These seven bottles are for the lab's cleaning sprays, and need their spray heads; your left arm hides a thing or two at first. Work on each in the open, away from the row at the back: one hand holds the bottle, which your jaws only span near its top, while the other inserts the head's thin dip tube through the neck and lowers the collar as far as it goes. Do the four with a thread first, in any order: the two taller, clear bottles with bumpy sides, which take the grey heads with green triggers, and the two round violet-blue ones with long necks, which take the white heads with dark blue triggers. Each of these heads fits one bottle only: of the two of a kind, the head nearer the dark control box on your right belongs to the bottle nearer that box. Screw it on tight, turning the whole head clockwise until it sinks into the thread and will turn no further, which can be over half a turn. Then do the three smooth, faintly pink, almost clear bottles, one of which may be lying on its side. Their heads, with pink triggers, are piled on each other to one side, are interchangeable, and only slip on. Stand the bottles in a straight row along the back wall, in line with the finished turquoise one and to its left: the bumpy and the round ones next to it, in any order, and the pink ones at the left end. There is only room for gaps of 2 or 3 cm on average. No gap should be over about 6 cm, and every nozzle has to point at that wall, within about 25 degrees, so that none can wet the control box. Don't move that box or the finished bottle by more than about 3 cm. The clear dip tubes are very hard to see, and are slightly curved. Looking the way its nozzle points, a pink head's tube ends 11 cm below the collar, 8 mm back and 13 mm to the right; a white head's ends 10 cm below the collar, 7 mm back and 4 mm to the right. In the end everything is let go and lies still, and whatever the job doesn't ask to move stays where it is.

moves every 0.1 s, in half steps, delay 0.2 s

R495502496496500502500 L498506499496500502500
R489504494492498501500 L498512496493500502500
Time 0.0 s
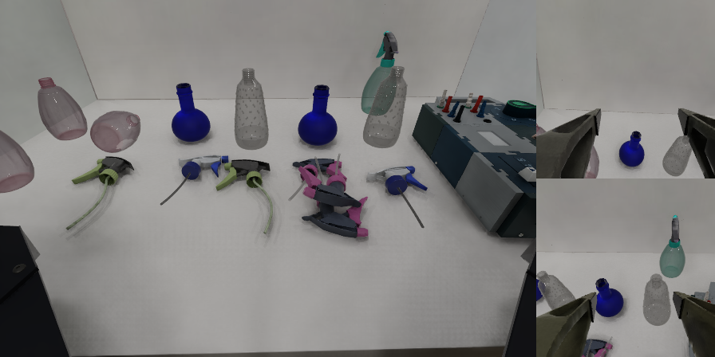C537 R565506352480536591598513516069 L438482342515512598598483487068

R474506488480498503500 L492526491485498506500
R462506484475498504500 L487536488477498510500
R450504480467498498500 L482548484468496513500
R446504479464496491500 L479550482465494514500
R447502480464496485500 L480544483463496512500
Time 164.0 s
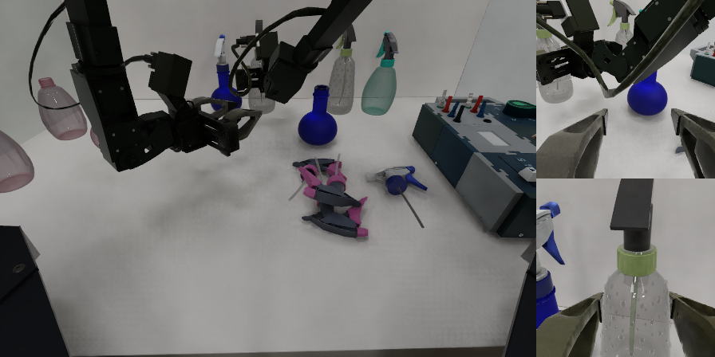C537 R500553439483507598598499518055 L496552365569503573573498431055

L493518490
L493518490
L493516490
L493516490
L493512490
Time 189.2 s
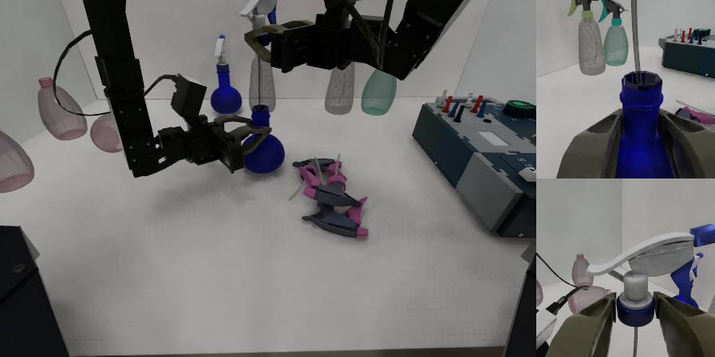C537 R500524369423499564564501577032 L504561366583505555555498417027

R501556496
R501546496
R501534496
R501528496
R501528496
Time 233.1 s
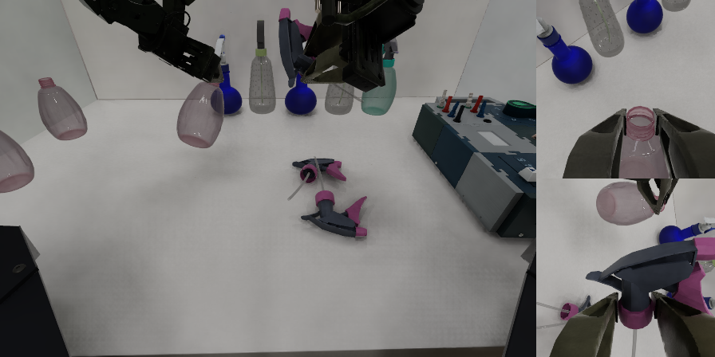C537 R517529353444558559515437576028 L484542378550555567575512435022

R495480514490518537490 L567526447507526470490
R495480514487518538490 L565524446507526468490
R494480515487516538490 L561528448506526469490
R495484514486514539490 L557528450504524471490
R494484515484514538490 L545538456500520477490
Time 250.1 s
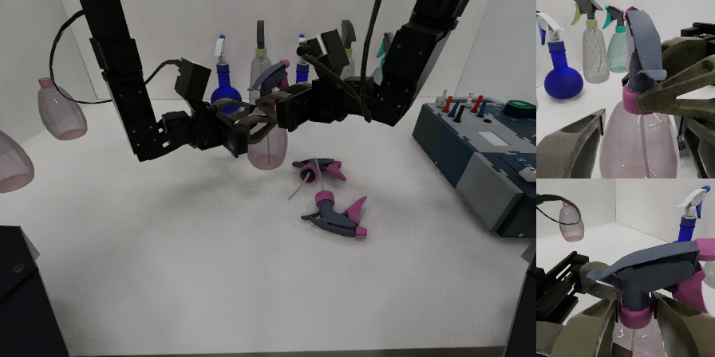C537 R502549371425518563565501576028 L505556370583505556556499417059

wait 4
R500502497498500499515
R498500499500500500515
R503502500498500499512
R496502495
R495500494
R495502494
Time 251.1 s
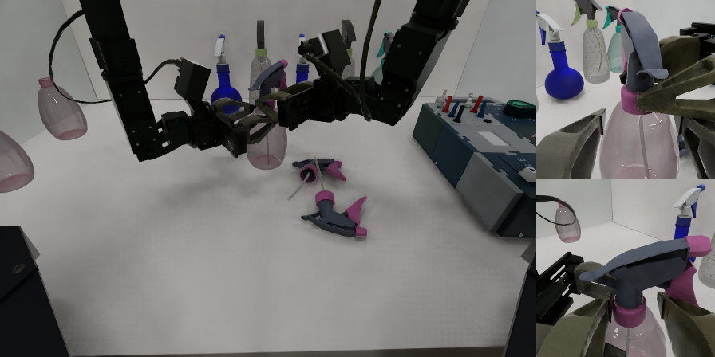C537 R503549372426518564566502575040 L505556370583505556556499417059

R495500494
R495500494
R496502492
R502496484
R513490480
R529480464502496497500 L498496503
R542476451502496494500 L493492510
R543472450504492485500 L474486528502494501490
R539474452506488479500 L457480548502486501490
R527486460506488475500 L442478564502480501490
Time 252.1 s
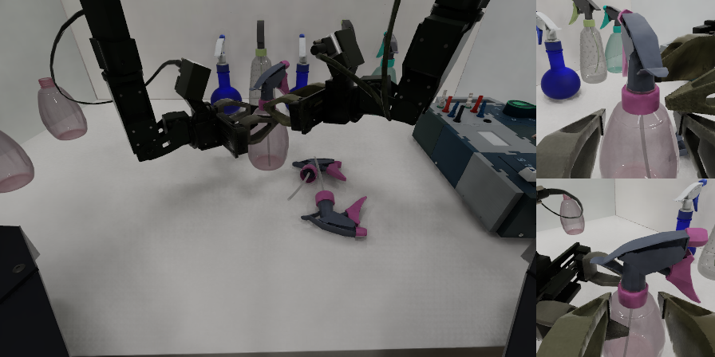C537 R509548366425523562564499577041 L505556370583505555555497417059

R518496466506486472500 L435480571503476502490
R510500470506486475500 L437482568503476502490
R509500474505486476500 L437484570504474501490
R508502476505486476500 L435482574504472501490
R511502476506486475500 L433482577504472501490
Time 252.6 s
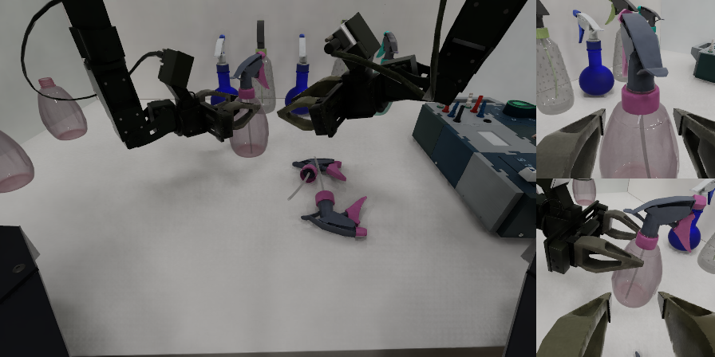C537 R513549359426538555553483583041 L492554383573506568568496427059

R506498482506490485500 L451482558504480501490
R506498482506492485500 L451484556504480501490
R507500478506488482500 L446482562506476502490
R506502475507484478500 L433484573503472502490
R503498480505488486500 L448484556503480502490
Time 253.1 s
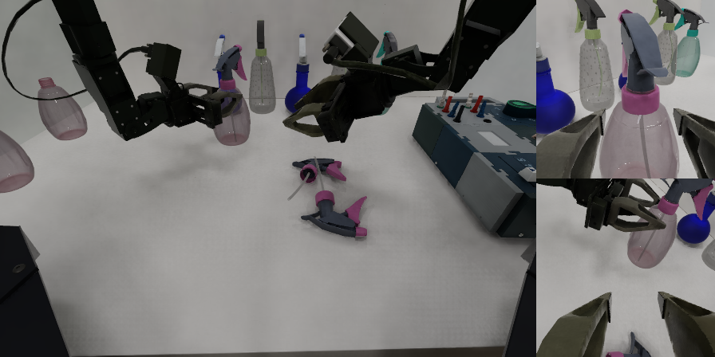C537 R515550356429548551543472586041 L482553394561506579579496439059

R503500480506488485500 L448484556503480502490
R502500477506486482500 L443480562504476501490
R503502472507484478500 L433478573504472501490
R501498478505488486500 L448480556504480501490
R501500478506486485500 L445482556504480501490
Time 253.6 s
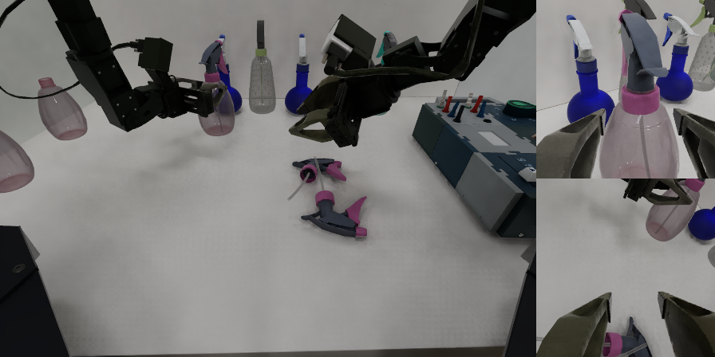C537 R516552353432557547530464588041 L472552404549507587587496452059

R503502480508484483500 L441482563504476501490
R504504475508482479500 L429484572503472502490
R500500480505488486500 L446490552503480502490
R501500478505488486500 L443494552502478504490
R502502477507484480500 L440494560500476503490
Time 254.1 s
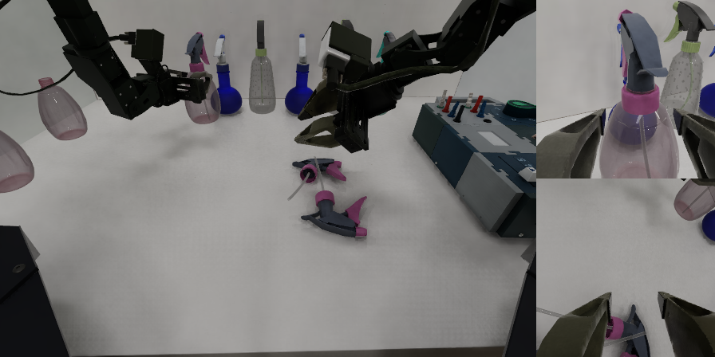C537 R517554350436564543517457589041 L463550415536505593593496465059

R505502476508482479500 L434494565500474503490
R505504474509478474500 L433496570502476504490
R506506472512474471500 L438496573502478504490
R504506471513472470500 L451500568502486504490
R505506474513470470500 L463502562500490503490
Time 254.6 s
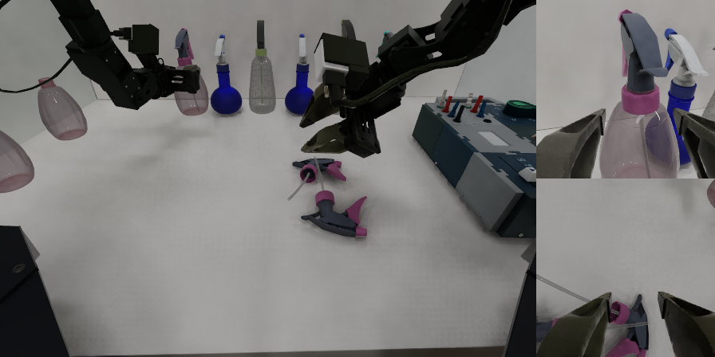C537 R519556346444574538494451587041 L453550428522506597598496478059

R504504475513470470500 L472502554502494504490
R504502478514470468500 L480500547
R500502480516470469500 L480504537
R500502480516468469500 L481506528
R498500483514470471500 L481510518
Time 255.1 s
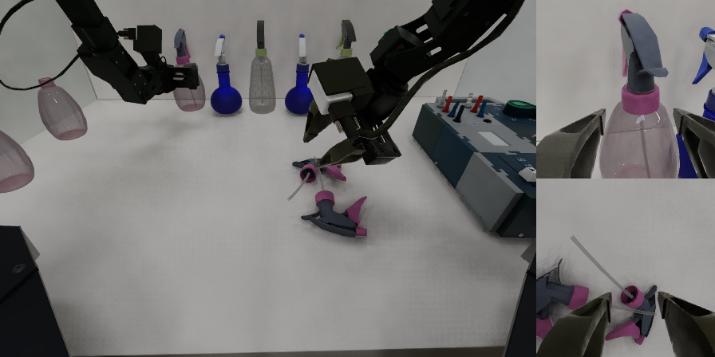C537 R522559341456583534465450579041 L451552436520506598598497481059

R500500483514468471500 L482512514
R499500484514468471500 L483508512
R499500484512468471500 L483504512
R499500484510470473500 L484500511
R500502483509472472500 L483498510
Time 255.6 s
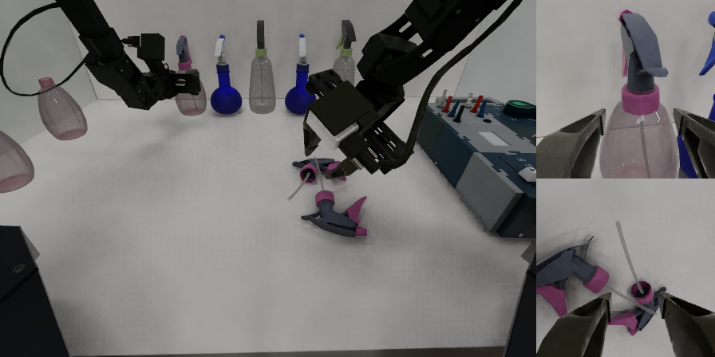C537 R524561336470589533435455562041 L451556437520506598598497480059

R502506481512472471500 L483498510
R500506483512470471500 L483498510
R500506483512468471500 L481498508
R502508484513468470500 L482500507
R500508483513466470500 L482500507
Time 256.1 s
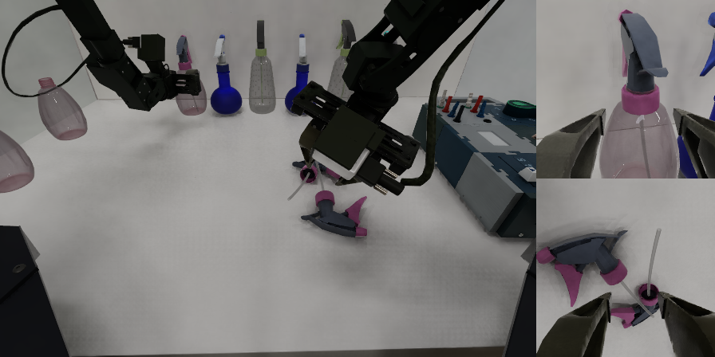C537 R526563332485592535413471541041 L451556437520505598598497481059

R500506483513466470500 L486500505
R497502490509478482500 L492498504
R499502492508480483500 L496498502
R499504492508476479500
R500504490507478480500
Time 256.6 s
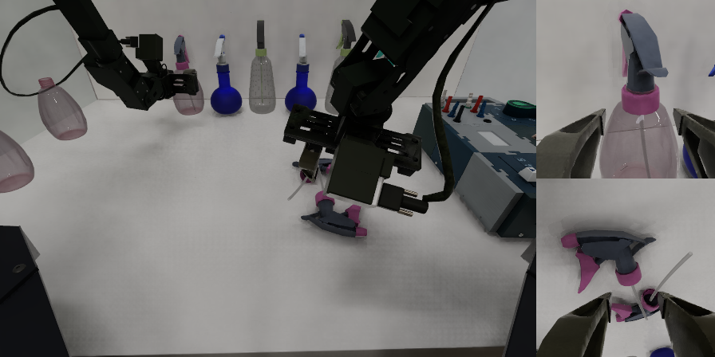C537 R527565329496592540403486522041 L449556438518505598598498482059

R498504489509478482500
R499504492510476480500
R497502490508478483500
R496500492504484488500
R497500498502492494500
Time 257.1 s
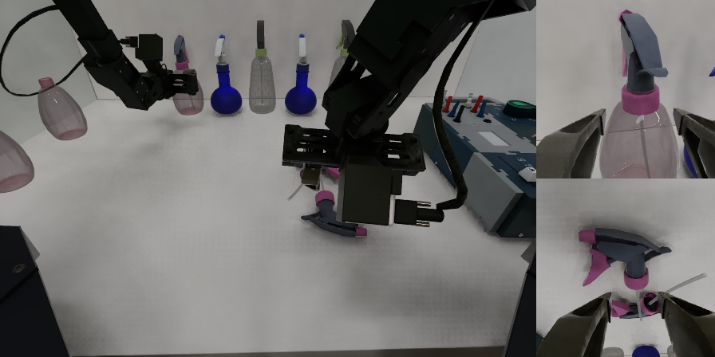C537 R528566327503590544400499507041 L449556438518505598598498482059

R496500499502494497500
R496498499
R496498499
R494498498
R496500499
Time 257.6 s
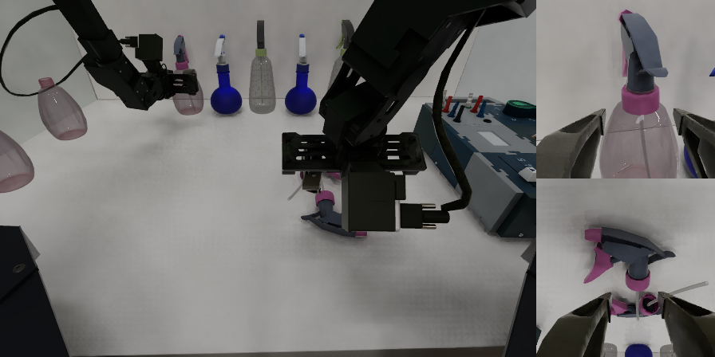C537 R528566327504589545400502505041 L449556438518505598598498482059

R496500499
hold
hold
hold
hold
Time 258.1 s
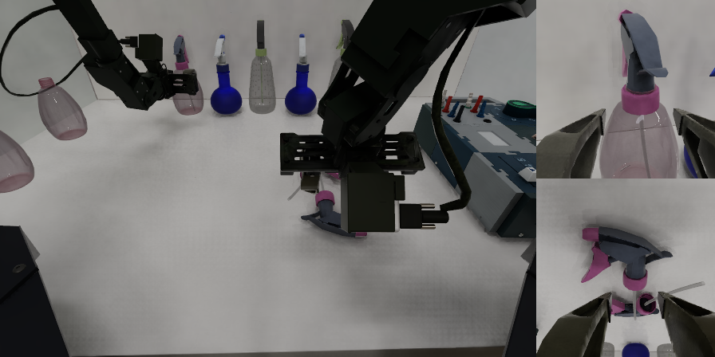C537 R527566327503589545400502503041 L449556438518505598598498482059

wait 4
L503500500500500500514
L502500501500500500510
L503498500500500500508
hold
hold
hold
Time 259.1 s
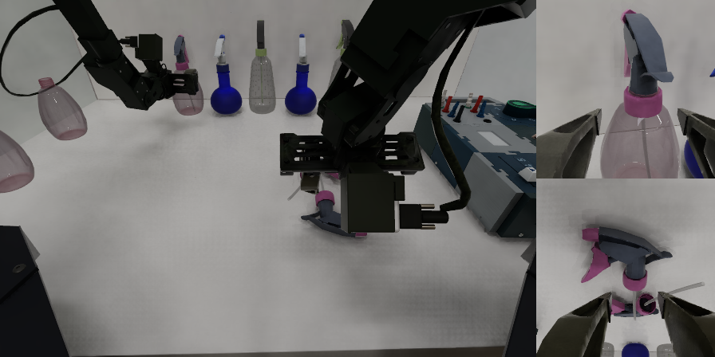C537 R527566327503589545400502503041 L449556438518505598598498482067

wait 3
L502496501
L501496498
L501488498
L501482496
L499474484
L496468472
L492464454
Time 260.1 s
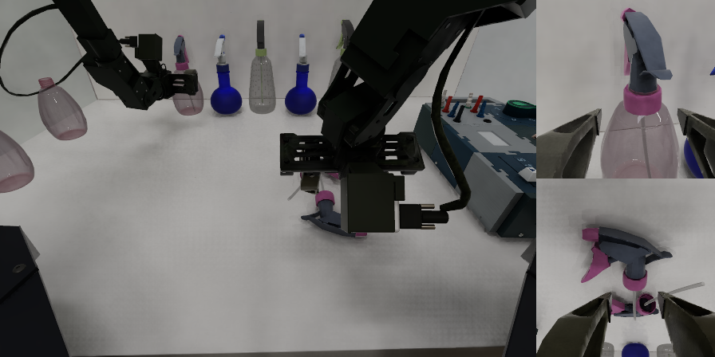C537 R527566327503589545400502503041 L449555437518507598598498482067

L490464443
L481468431502502501500
L476472425499504504500
L471478438
L465482436498504506500
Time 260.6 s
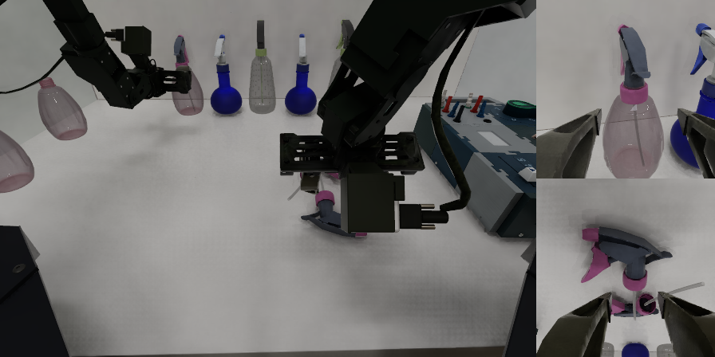C537 R527566327503589545400502503041 L447551424520507598598499480067

L463484430496506509500
L457484423496506512500
L470490450498504506500
L470492450498504506500
L468496436494506508500
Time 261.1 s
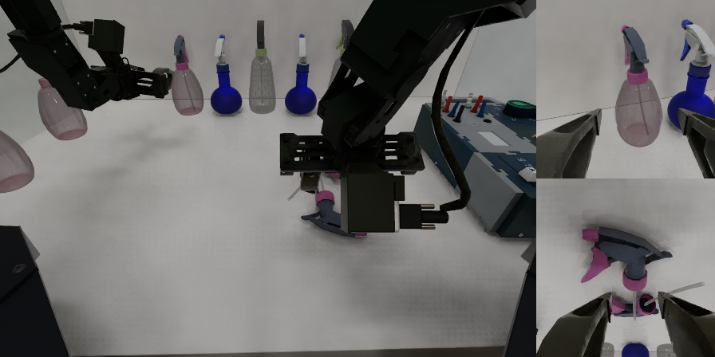C537 R527566327503589545400502503041 L441548410523511597597505476067

L459494424493506510500
L466494445495504506500
L468498443495504504500
L467498433495504504500
L460496423494504505500
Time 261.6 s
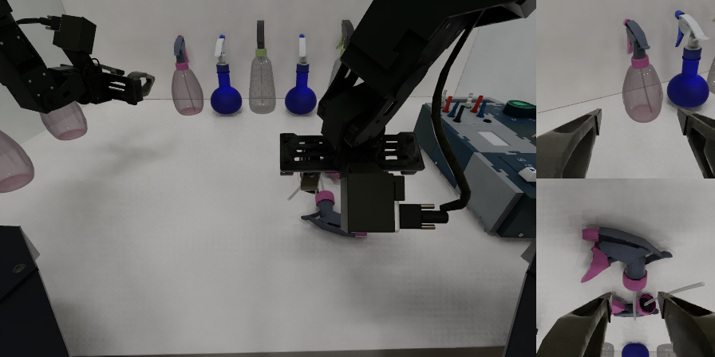C537 R527566327503589545400502503041 L435547396528516595595510470067

L468498443
L469500442494500501500
L471500431493500500500
L463500420493498500500
L470500440
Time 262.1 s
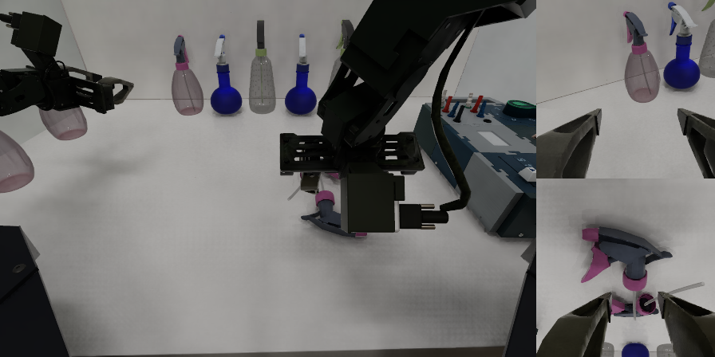C537 R527566327503589545400502503041 L428546385529520594594511468067

L473502440495496496500
L473500430495496494500
L463500420493492492500
L473502440495492494500
L476504439494490491500
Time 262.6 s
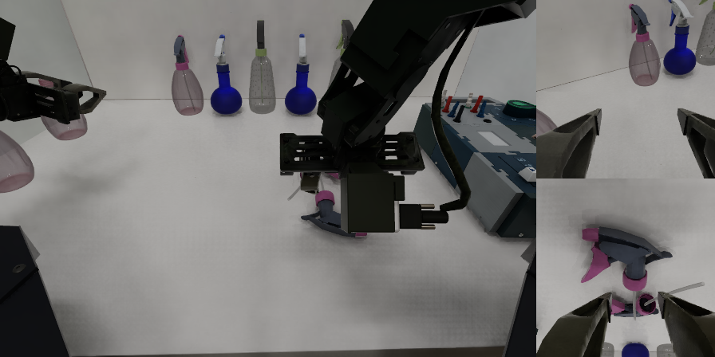C537 R527566327503589545400502503041 L421545371527522594595510471067

L474502431494488488500
L461502421494482485500
L453508425496480482500
L449512432499478482500
L453516440500478480500
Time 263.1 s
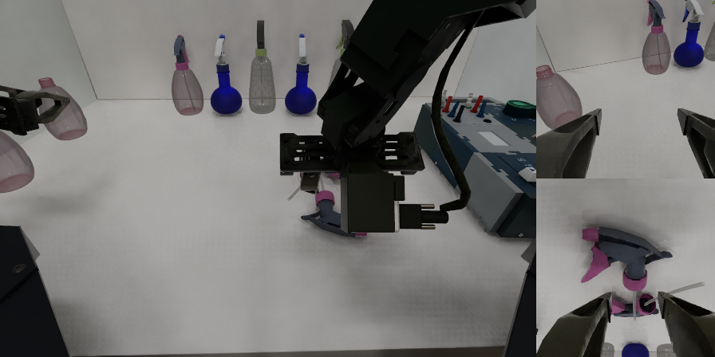C537 R527566327503589545400502503041 L411544357517521596598504482067

L450518447503480482500
L445522454508484486500
L440522460511484488500
L458516473509490492500
L468514479509494494500
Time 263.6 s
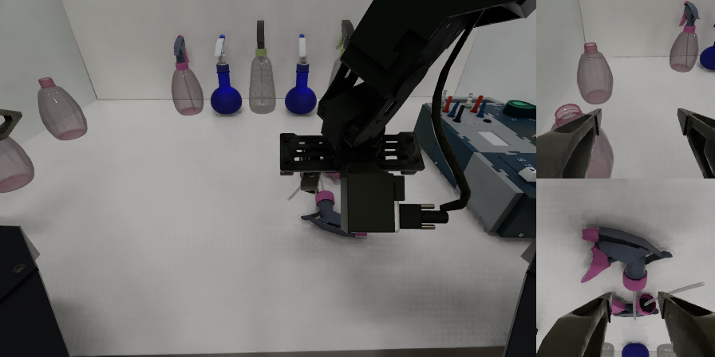C537 R527566327503589545400502503041 L397547347504515599600497497067

L473512482508496496500
L470514480508494496500
L473512482508496496500
L481510486507496498500
L488510489505498496500
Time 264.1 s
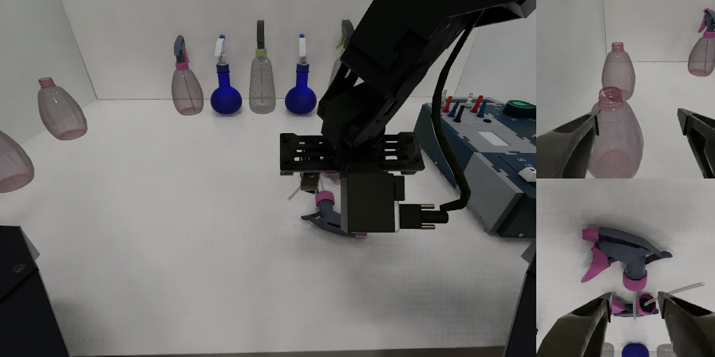C537 R527566327503589545400502503041 L390549344501510600600498500067

L492508491505498496500
L492508491
L492508491504498498500
L490508490
L494506491
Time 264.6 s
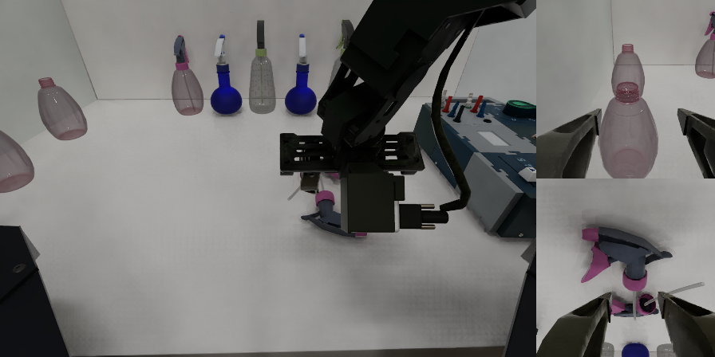C537 R527566327503589545400502503041 L385550343499506600600500501067

L502504494
L505506494502500494500
L508506496502500494500
L505504496502498494500
L507504498
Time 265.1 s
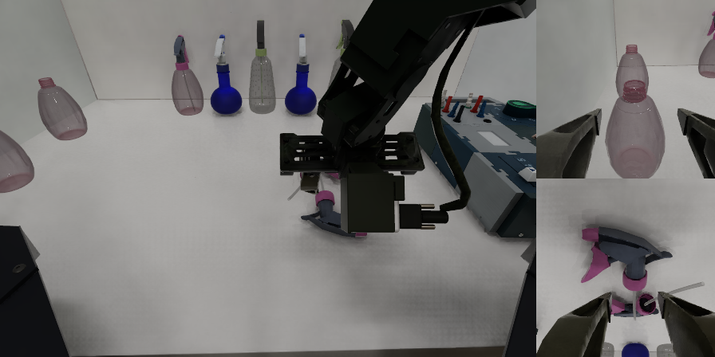C537 R527566327503589545400502503041 L384550342499505600600501501067

L505504496
L502502497
hold
hold
hold
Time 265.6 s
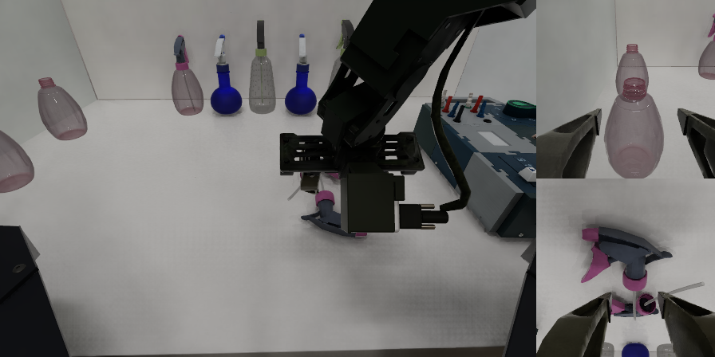C537 R527566327503589545400502503041 L385551342498504600600499502067

hold
L504500501
hold
R500506503 L501502508
R500512507 L501504516
R499526514 L500508530
R499538524503500500500 L499514544
R500546530 L496518555
R500548530 L496520559
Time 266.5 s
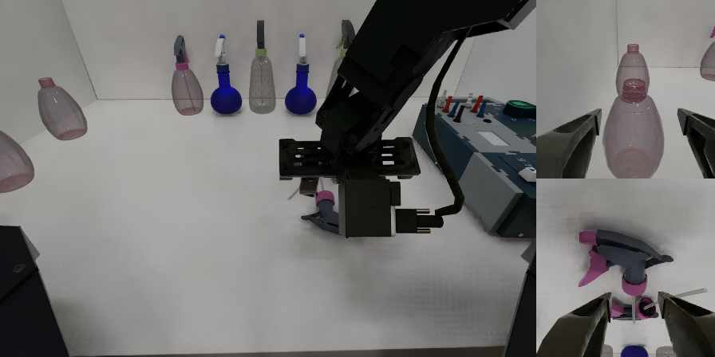C537 R527569329503589546400502503041 L385552346498504600600498503067

R498540526502498501500 L494518548
R500532520 L493514540
R499520514 L492510527
R499514512 L494506518
R500508507 L494502511
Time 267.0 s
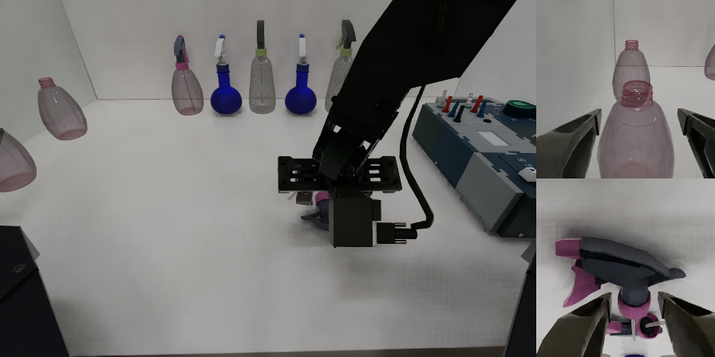C537 R527577334502588547400501503041 L385556355498505600600498502067

R502504504 L495502506
L495500506
L495498506
L496498505
hold
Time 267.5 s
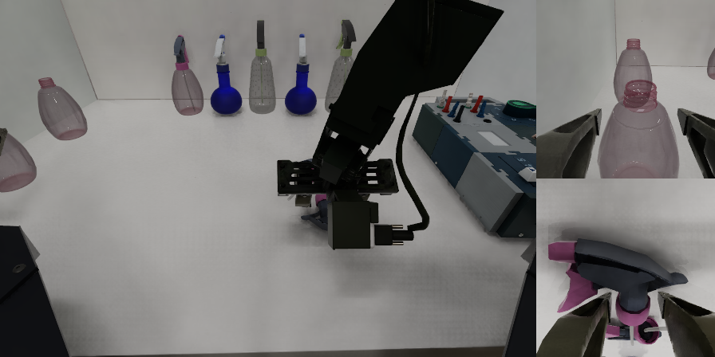C537 R527578334502588547400501502041 L384556356498505600600498502067

R502500501500502500460 L500498503500502500460
R500500503500502500460 L499500502500500500460
R499500502500500500472 L499498502499500502460
R502500501500500500473 L500500500499500502460
R502500501500500500473 L500498500499500502460
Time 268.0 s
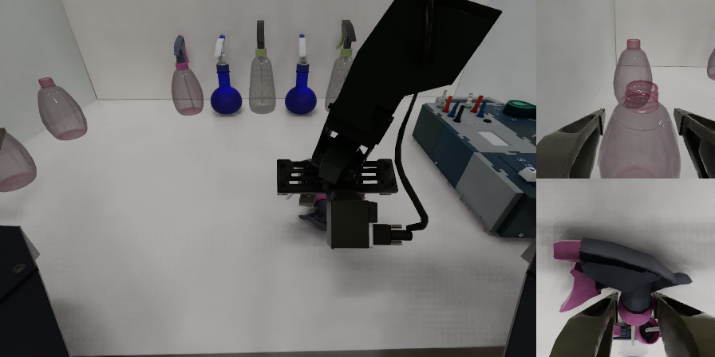C537 R527578334502588547400501503029 L384556356498505600600498502060

R500494500 L500492500
R501488498 L500484500
R500474500 L500472500
R497460500 L502462497
R499460502 L504470498
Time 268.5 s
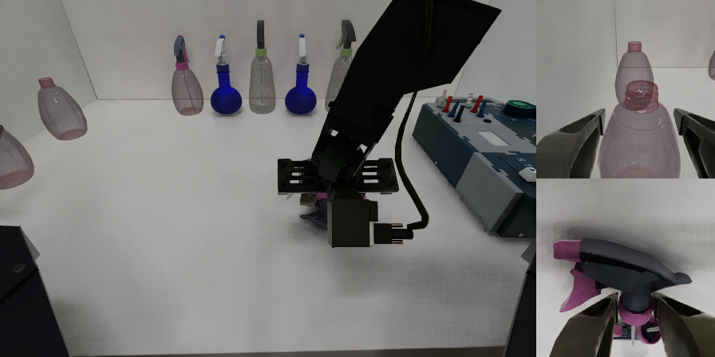C537 R527576334503588547400502503028 L383553357498505600600500502060

R501466498 L507482498
R502474497 L505490496
R502476497 L505490496
R502482497 L504492498
R502482497 L502496497
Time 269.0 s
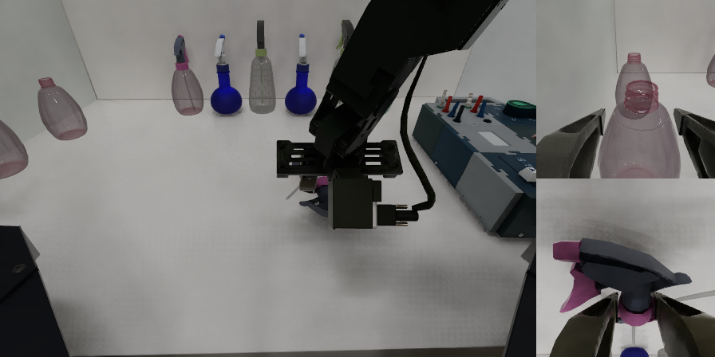C537 R527571335503588547400501504028 L384549357499505600600500501060

R502480497 L504498498
R502484497 L504500498
R501490496 L504500498
R502496497 L505500496
R501496496 L502500497
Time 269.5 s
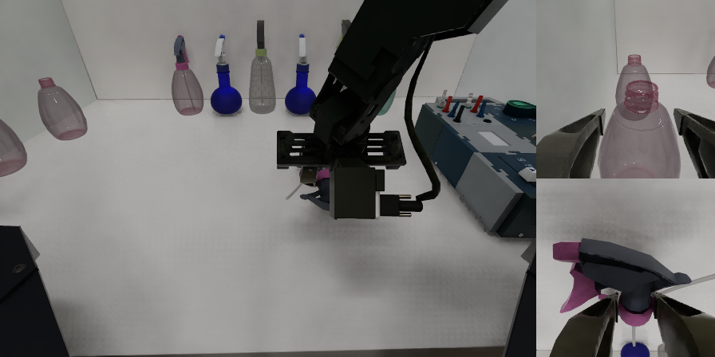C537 R527569335503588547400501504028 L384549357498505600600500502060

R501496496
R502496494
R501496496
hold
hold
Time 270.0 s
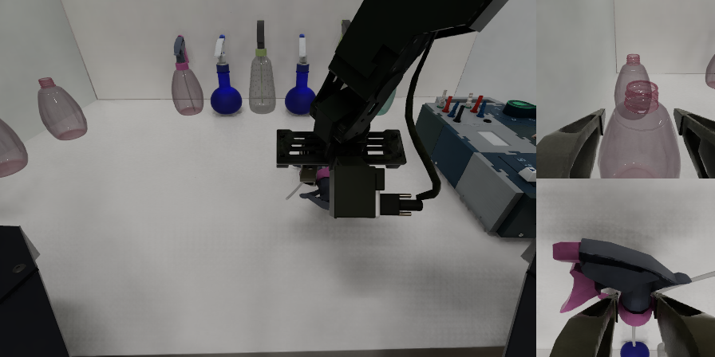C537 R526568335502588547400500504028 L384549357499505600600499502060

hold
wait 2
R502490501 L512500501501504498490
R500482500 L524498505500506500490
R498470503500506507490 L549500512500512500490
R496464505499510512490 L574500518500518500490
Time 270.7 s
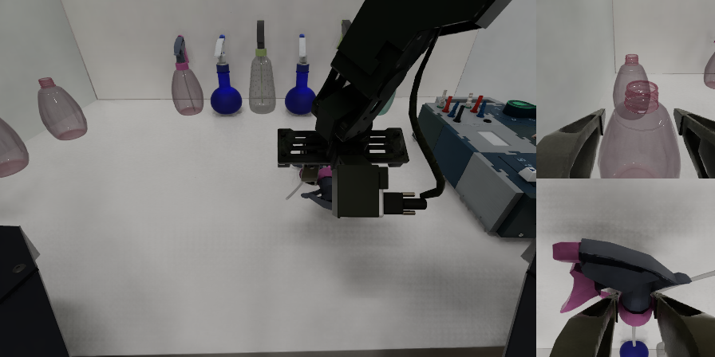C537 R527567334502588547400501503028 L385549356499505600600498501060

R496470505500510510490 L567500517502516501490
R500478507498514513490 L568502516500516500490
R500482510498518516490 L574506515501518498490
R500482510496520519490 L587506517500520497490
R497486508496516515490 L566506512498516499490
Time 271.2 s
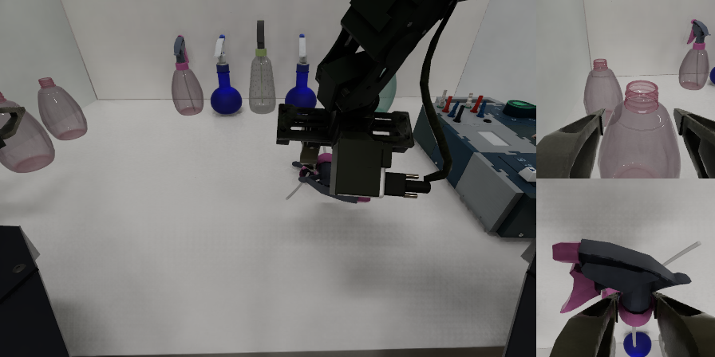C537 R526560335497589546401491511028 L401548360513504599599499487060

R497488508496516515490 L563506512498514499490
R497488508497518518490 L568506513498514499490
R497486510496522522490 L588506516498520499490
R498490509498518516490 L564506511500516500490
R497490510497518518490 L560508510500514500490
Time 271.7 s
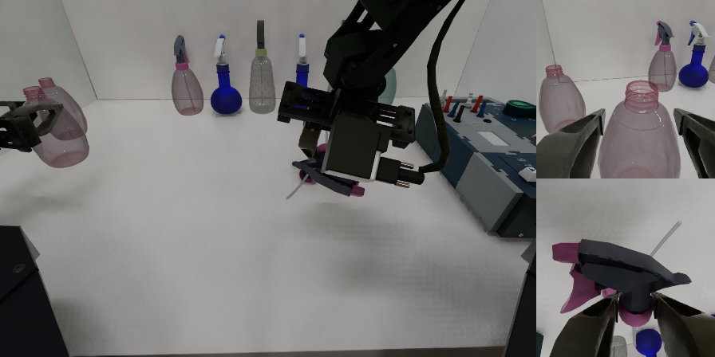C537 R525557336492589545404481521028 L414548364524504597597499476060

R496488509496520519490 L566508512498514499490
R494486511496522522490 L586506515498520499490
R497490510497516518490 L564506508498516499490
R497490510495516516490 L561506508498514499490
R494486511496520519490 L566504512500514500490
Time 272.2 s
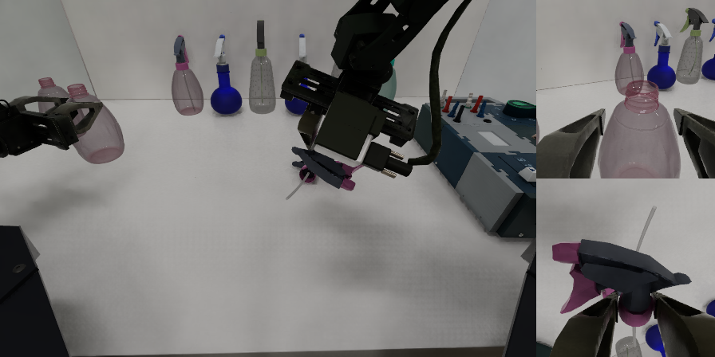C537 R524554337485588544411469533028 L430548366536504593593499464060

R494484511496522522490 L586504512500520500490
R496490509497516518490 L562500511502516501490
R497490510495516516490 L558500509502514501490
R496488512494520521490 L564498511503516500490
R493482512495522524490 L586498509503522500490
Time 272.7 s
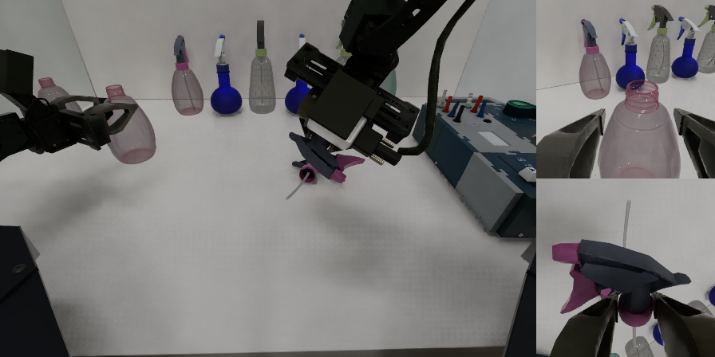C537 R523552338480587544419460542028 L442549367545505589589498455060

R496488509495516516490 L561498508502514501490
R494488511497516518490 L559498504502514501490
R493488510494520521490 L566500505502514501490
R492482514495522524490 L585500503503520500490
R494488511495516516490 L563498502504516501490
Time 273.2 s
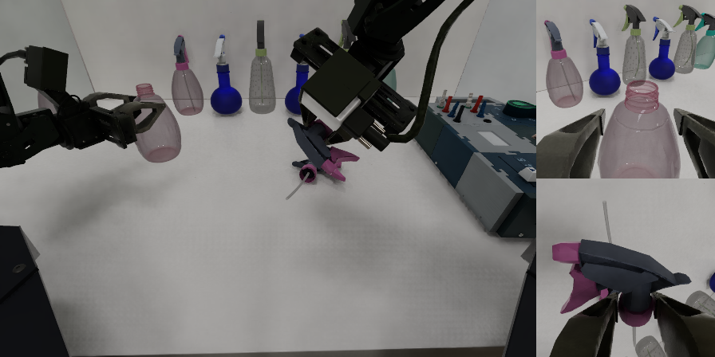C537 R522549339473585545431451553028 L457549368556506583583497444060

R494488511494516518490 L562498504503514500490
R494486511494518521490 L568498506503514500490
R492482514494522525490 L589498501503520500490
R496486512496516519490 L564496501504516501490
R493486512496516519490 L563496502503516500490
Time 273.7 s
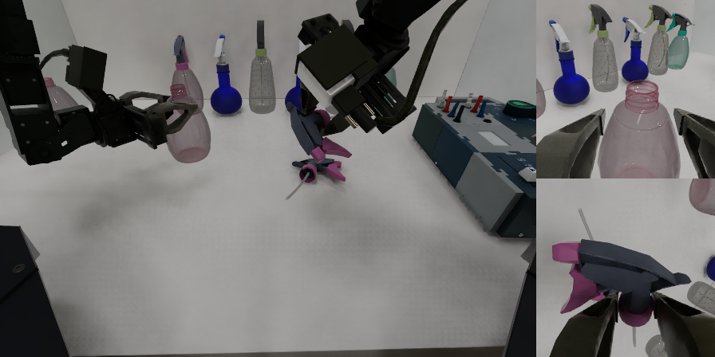C537 R521545341467583545445444562028 L473549367566505575575497434060

R492484514493518522490 L570496507503516500490
R492482514492520524490 L588496503503520500490
R493486512494516518490 L566496502504514501490
R493484512496516519490 L565496503504514498490
R492482514494520525490 L570498507504516498490
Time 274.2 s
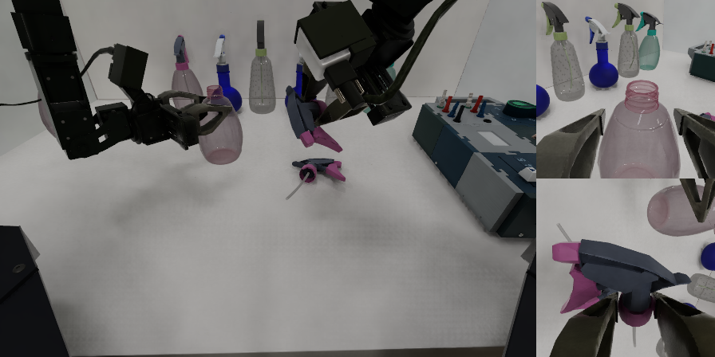C537 R520542342461580546459440569028 L487550366575506566566497425060

R494480515494520525490 L578498503503518500490
R491474518490524530490 L574508501503516500490
R488470519488526536490 L566514502504514498490
R487466520488528539490 L545526504503510500490
R488466523487528540490 L525532504
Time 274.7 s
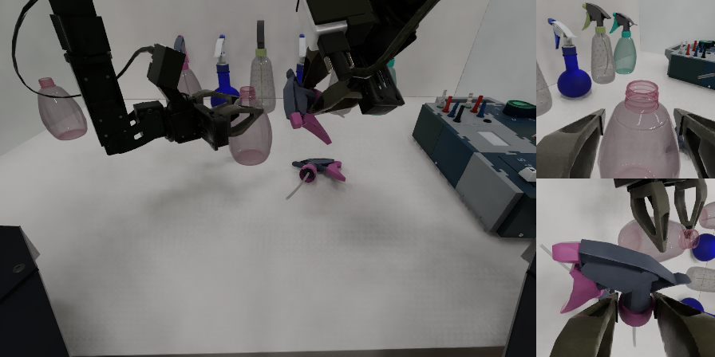C537 R518538344453574548481438576028 L500551366582505557557498418060

R488466523484528541490 L511526506
R489464522484526541490 L509518504
R488464523486522539490 L509510504
R488464523490518537490 L509504502
R486464522488518539490 L509504502
